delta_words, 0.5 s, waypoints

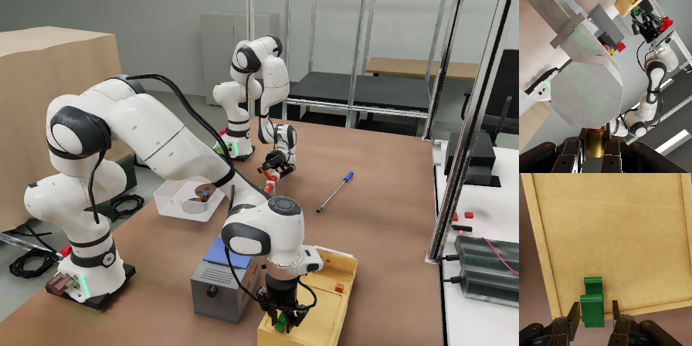R 58 789 656, 4 100 4, 85 -1 -53, 42. L 12 717 1380, -40 -13 -91, 73 -65 -23, 21. Camera 890, 0 47 88, 100 0 0

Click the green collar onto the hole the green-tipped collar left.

R left 4 up 3 near 2 tipaway 30 tipright 18 open 1 L close 21
